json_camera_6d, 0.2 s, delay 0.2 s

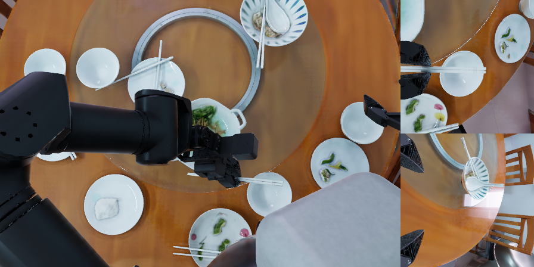R 431 -113 825, -32 -62 72, 92 -39 8, 92. L 95 115 879, 51 42 75, -15 90 -41, 10. Camera 1002, 0 -20 -98
{"right": {"position": [0.431, -0.113, 0.825], "rotation": [-0.227, -0.684, -0.693, 0.919, -0.385, 0.080], "gripper": 0.092}, "left": {"position": [0.095, 0.115, 0.879], "rotation": [0.847, -0.096, -0.522, -0.149, 0.901, -0.408], "gripper": 0.010}}

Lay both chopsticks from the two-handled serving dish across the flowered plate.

{"right": {"position": [0.431, -0.113, 0.825], "rotation": [-0.227, -0.684, -0.693, 0.919, -0.385, 0.080], "gripper": 0.092}, "left": {"position": [0.063, 0.263, 0.869], "rotation": [0.928, -0.142, -0.344, -0.103, 0.789, -0.605], "gripper": 0.000}}
